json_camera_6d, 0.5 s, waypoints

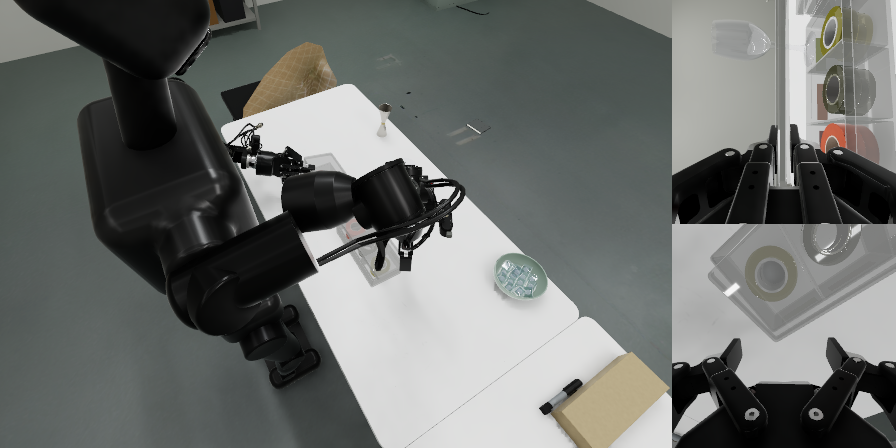R 180 79 873, 13 57 81, 13 -82 56, 87. L -78 -167 1022, 98 11 17, -20 65 74, 12. Camera 846, 0 -57 -82
{"right": {"position": [0.180, 0.079, 0.873], "rotation": [-0.983, -0.027, 0.181, 0.125, -0.819, 0.560], "gripper": 0.087}, "left": {"position": [-0.078, -0.167, 1.022], "rotation": [0.030, 0.755, -0.656, -0.196, 0.648, 0.736], "gripper": 0.012}}

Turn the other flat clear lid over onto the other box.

{"right": {"position": [0.180, 0.079, 0.873], "rotation": [-0.983, -0.027, 0.180, 0.125, -0.819, 0.560], "gripper": 0.087}, "left": {"position": [-0.081, -0.156, 1.041], "rotation": [0.021, 0.757, -0.654, -0.200, 0.644, 0.739], "gripper": 0.027}}
